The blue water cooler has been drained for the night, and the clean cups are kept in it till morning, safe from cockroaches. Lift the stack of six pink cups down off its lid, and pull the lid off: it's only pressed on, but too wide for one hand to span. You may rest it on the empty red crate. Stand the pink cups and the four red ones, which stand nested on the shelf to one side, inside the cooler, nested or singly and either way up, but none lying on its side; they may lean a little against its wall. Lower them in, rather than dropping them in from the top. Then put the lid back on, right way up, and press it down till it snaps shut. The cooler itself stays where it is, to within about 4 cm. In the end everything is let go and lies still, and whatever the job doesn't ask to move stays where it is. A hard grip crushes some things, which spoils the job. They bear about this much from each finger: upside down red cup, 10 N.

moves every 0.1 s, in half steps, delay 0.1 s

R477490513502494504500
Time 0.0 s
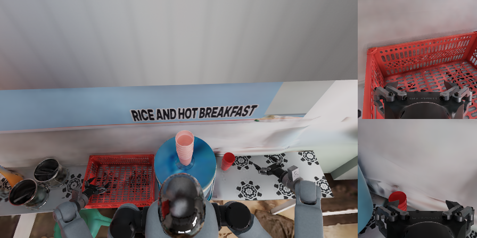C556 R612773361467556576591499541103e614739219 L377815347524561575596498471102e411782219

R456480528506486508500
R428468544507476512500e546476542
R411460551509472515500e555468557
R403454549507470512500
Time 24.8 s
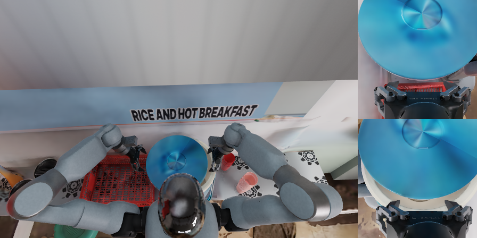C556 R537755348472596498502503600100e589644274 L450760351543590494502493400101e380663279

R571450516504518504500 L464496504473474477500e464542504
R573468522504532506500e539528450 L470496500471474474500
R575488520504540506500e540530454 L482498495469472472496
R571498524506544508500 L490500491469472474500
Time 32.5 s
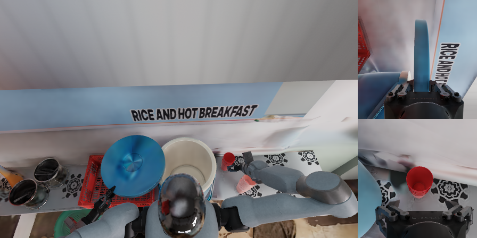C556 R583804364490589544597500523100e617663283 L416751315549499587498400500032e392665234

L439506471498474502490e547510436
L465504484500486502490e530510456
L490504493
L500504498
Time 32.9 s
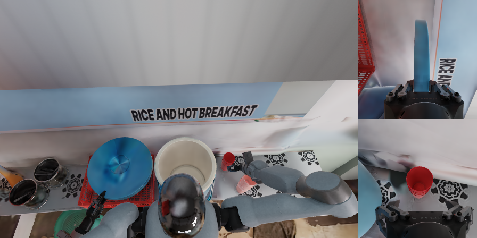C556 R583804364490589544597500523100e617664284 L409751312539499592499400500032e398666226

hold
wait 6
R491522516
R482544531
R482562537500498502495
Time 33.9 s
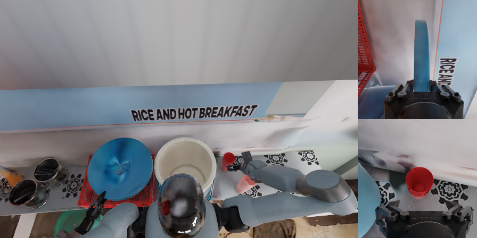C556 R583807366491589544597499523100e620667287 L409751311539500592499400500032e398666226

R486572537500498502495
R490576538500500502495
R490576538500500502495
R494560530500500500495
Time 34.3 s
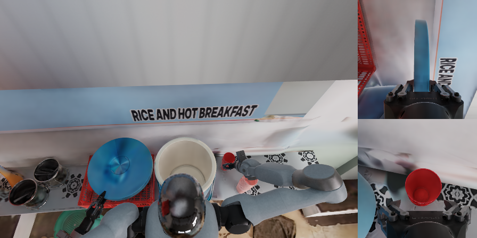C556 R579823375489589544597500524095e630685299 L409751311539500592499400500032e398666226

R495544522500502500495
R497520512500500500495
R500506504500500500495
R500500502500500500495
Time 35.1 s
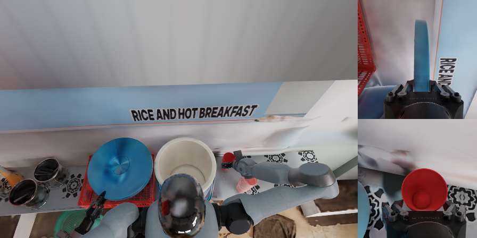C556 R579828378490589544597500523083e632694303 L409751311539500592499400500032e398666226

R500500500500500500495
R500500500500500500495
R500500500500500500495
R500500500500500500495
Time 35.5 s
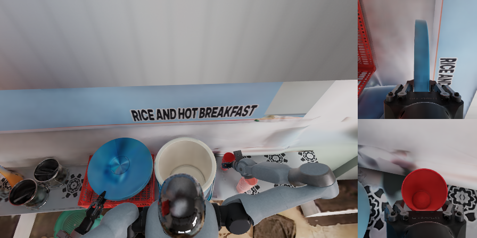C556 R579828378490589544597500523077e632694303 L409751311539500592499400500032e398666226

R500500500500500500495
R500500500500500500495
R500500500500500500495
hold
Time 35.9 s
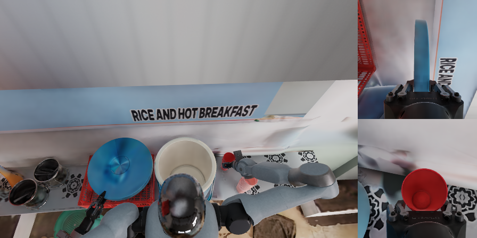C556 R579828378490589544597500523072e632694303 L409751311539500592499400500032e398666226

hold
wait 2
R500490500
R500480500
R498464502
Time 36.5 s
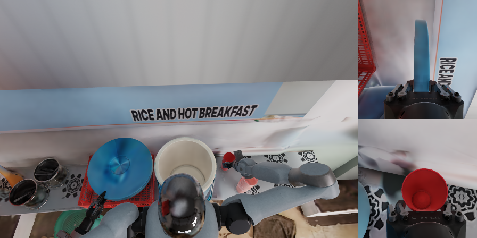C556 R579827378490589544597500523071e632692302 L409751311539500592499400500032e398666226

R498454500
R498448502e492466468
R500448502e492466468
R498468502
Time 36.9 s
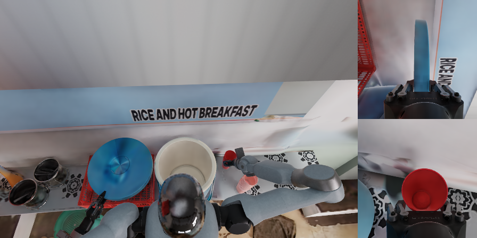C556 R579819377490589544597500523071e631687298 L409751311539500592499400500032e398666226

R500488502
hold
hold
hold
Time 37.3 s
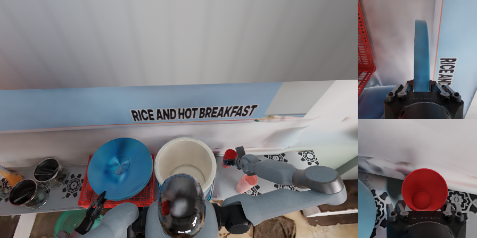C556 R579816378490589544597500523071e629682295 L409751311539500592499400500032e398666226

R498472498500496500500
R496446498500492500500
R500412502502488500500
R500392498502486500500
R504382500504486498500
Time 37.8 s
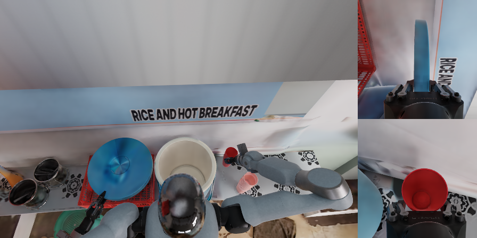C556 R578800376485589542595501532071e623672287 L409751311539500592499400500032e398666226

R502382500502484498500
R502382500502484498500e427426434
R506378506504486496500e417426440
R510380503504486496500
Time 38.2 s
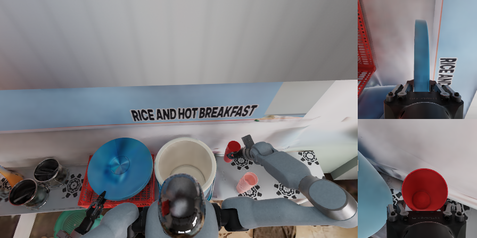C556 R576777374479589540590502543071e611658273 L409751311539500592499400500032e398666226

R506380504504486498500
R502382506504486498500e430460456
R498384506504484498500e422456468
R492396504504486496500
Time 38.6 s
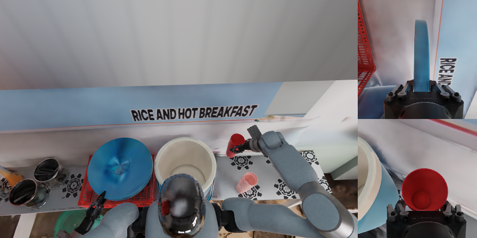C556 R575756373475589538585502552071e600651264 L409751311539500592499400500032e398666226

R480404503504486496500
R464418500502482498500e443474489
R456426502502482498500e432468498
R448442497502482496500
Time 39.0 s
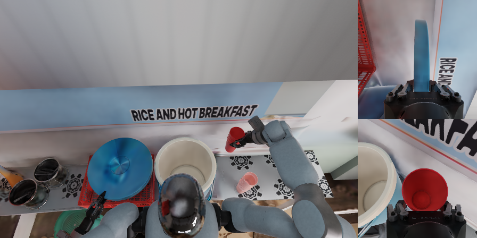C556 R569738372471589535578501562071e589646260 L409751311539500592499400500032e398666226

R436450497502482498500
R420462496502480500500e450482503
R412472495502480500500e445480509
R404488491500480498500
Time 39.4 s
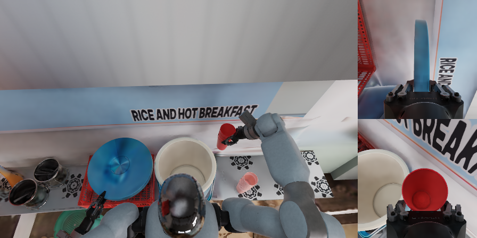C556 R552728371466589531568500573071e578642260 L409751311539500592499400500032e398666226

R392496490500478498500
R386504490500478498500
R386506490500478498500
R388506488500478498500e492492532
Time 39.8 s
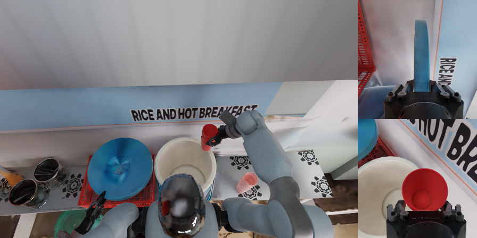C556 R532728369462589527558500581071e572640263 L409751311539500592499400500032e398666226

R388508490500478498500e498494538
R400518491500484500500
R418530492500490498500
R442552491498496496500
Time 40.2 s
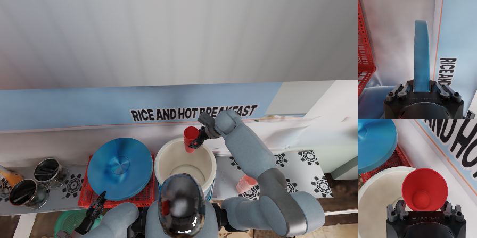C556 R509731367460589522547500588071e569638270 L409751311539500592499400500032e398666226

R456568494498502496500e500496542
R478588495496510496500e515498549
R489598489496514498500
R499606490496518496500
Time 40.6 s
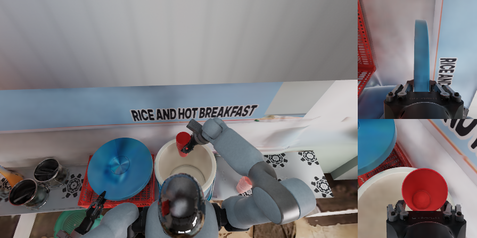C556 R503747368463590524554499584071e567637279 L409751311539500592499400500032e398666226

R503610490496518494500e506502570
R504610492496518494500e523508591
R495606486494516498500
R499608488494516496500
